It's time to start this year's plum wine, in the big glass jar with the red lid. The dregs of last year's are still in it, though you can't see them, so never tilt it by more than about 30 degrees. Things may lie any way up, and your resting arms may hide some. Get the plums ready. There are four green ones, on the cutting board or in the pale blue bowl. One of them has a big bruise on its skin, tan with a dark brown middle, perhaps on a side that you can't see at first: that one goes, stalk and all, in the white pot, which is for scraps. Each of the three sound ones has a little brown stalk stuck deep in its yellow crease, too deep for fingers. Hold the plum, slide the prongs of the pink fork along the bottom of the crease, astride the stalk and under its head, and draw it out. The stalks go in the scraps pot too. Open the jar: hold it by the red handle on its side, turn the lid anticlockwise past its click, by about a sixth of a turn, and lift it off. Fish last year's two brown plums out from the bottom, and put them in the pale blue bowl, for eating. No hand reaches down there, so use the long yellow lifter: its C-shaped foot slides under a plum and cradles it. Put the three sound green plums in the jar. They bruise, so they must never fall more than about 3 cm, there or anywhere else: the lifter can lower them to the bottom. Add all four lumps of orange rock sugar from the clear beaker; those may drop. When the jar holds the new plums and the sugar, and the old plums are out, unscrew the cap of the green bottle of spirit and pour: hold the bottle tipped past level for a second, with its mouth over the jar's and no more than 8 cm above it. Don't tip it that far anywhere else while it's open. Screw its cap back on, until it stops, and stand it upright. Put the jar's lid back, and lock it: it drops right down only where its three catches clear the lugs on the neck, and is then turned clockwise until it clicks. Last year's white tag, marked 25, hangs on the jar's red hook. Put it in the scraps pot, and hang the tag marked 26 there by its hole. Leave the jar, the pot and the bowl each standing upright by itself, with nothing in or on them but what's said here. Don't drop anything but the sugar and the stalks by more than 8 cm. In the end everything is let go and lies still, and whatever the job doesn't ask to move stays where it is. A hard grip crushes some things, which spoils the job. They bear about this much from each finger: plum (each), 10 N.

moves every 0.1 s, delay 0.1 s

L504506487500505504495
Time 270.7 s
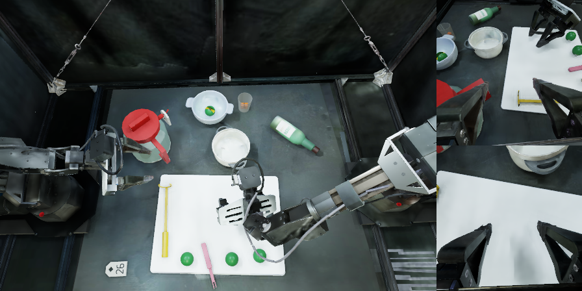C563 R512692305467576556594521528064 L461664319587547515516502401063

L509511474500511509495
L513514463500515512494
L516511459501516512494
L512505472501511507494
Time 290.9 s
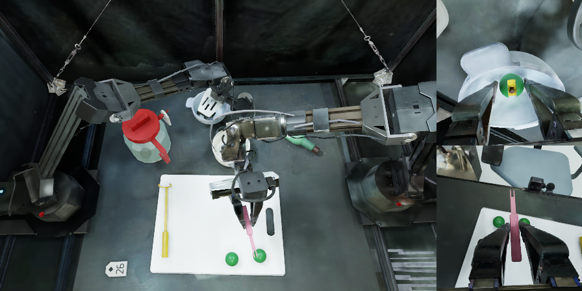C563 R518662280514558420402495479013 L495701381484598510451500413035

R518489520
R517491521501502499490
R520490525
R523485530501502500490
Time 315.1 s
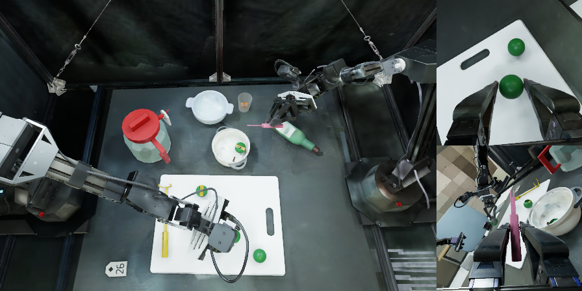C563 R536671350421502438459573554013 L515686278569570484457523412034

L500484533514504483500
L499484532514501484500
L499486532514500485500
L499486531516499486500
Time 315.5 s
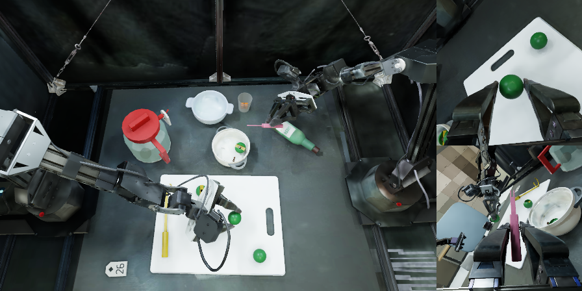C563 R536671350421502438459573554013 L516681288581558491458548423034

L499487531517499487500
L498487529517498489500
L498488530518498489500
L498488529519497490500
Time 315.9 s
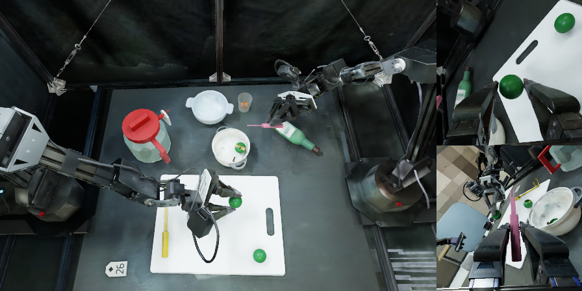C563 R536671350421502438459573554013 L516677298589546503466570438034

L498489529519496491500
L497492528519495493500
L496495528519495494500
L496497527520494495500
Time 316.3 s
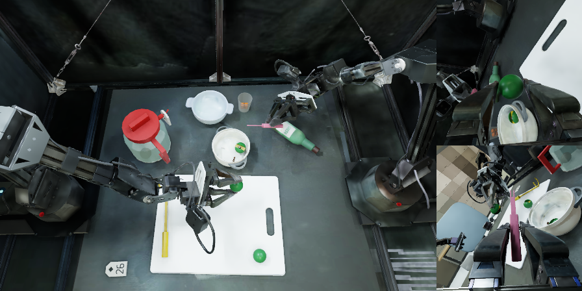C563 R536671350421502438459573554013 L517671307593533516476587457034

L496498527520494496500
L496499526520493498500
L496499526520492498500
L497498526520492499500
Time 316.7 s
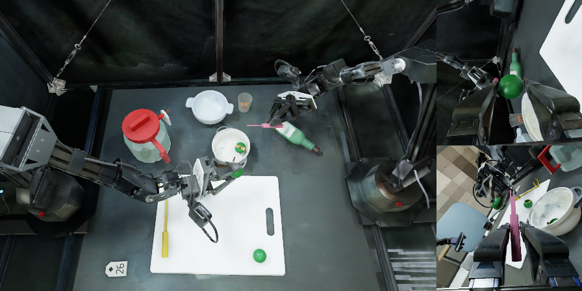C563 R536671350421502438459573554013 L517669316593522529483597481034

L498497525520492499500
L499495524519491499500
L500493524519490498500
L500492523519490499500
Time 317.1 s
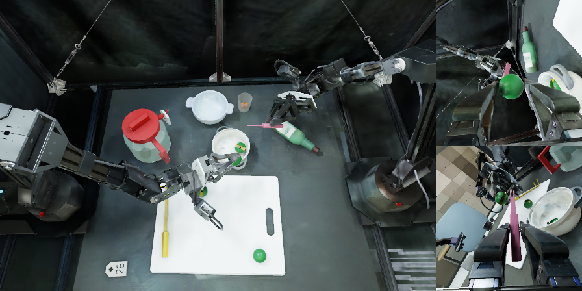C563 R536671350421502438459573554013 L516667324590513542483598506034

L500492523519490499500
L500493523518489500500
L499494522518488500500
L499492521518488501500
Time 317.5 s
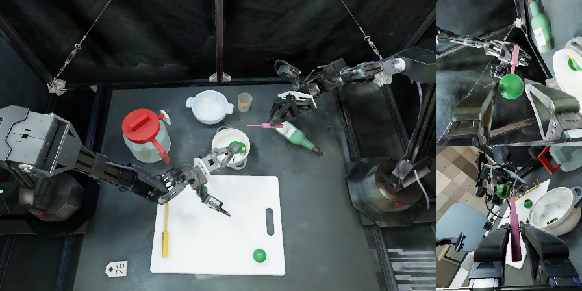C563 R536671350421502438459573554013 L516665332584502555480594528034

L499493522518487501500
L500495515511491500500
L499496513509492500500
L499496512509492501500
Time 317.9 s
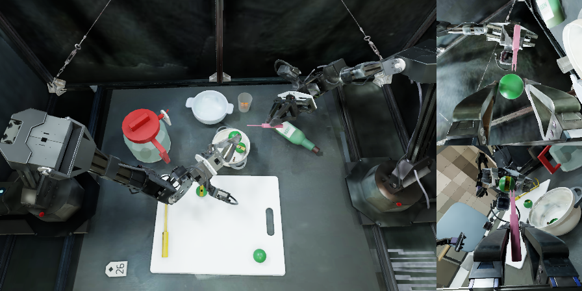C563 R536671350421502438459573554013 L516662339576492564473586543034

L499495512510492501500
L499498509506494500500
L499497508505495500500
L499498508506495501500
